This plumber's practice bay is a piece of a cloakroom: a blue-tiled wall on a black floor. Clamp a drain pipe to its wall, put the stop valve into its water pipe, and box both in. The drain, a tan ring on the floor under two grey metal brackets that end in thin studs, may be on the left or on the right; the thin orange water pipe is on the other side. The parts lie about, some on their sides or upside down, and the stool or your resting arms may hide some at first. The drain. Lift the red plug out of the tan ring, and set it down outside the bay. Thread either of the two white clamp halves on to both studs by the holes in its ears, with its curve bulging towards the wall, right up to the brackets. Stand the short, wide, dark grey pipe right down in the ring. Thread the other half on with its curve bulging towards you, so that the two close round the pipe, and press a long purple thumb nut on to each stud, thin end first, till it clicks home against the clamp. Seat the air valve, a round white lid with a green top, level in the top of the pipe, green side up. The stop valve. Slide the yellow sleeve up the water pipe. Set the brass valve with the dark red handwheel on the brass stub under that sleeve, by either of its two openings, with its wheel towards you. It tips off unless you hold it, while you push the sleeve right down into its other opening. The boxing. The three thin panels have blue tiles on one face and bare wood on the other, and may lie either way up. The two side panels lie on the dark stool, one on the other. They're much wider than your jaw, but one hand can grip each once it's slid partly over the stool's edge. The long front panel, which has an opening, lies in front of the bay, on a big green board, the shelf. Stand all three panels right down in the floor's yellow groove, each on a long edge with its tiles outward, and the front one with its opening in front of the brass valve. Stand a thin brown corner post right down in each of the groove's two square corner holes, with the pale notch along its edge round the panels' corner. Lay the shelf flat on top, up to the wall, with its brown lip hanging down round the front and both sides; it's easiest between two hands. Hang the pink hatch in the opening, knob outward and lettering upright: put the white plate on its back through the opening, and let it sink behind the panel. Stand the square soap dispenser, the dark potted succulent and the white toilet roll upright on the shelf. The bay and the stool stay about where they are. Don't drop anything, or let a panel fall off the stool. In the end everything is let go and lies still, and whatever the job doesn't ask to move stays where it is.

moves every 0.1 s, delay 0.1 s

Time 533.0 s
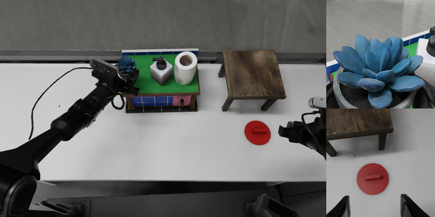C566 R590642300509579560599499486044 L470656355542534584589499455059

L511514511
L511511510
L510511510500502499490
L510510510
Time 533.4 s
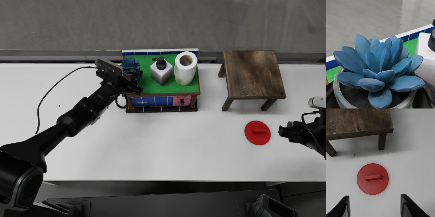C566 R590642300509579560599499486044 L473659357543535583589500454059

L510510509
L508508507
L506506505
L504505505
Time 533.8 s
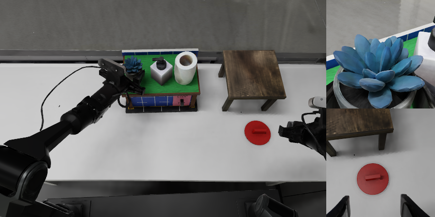C566 R590642300509579560599499486044 L474661358544535583589499454059

L504505505
L504505505
L504505505
L503504503
L502502502
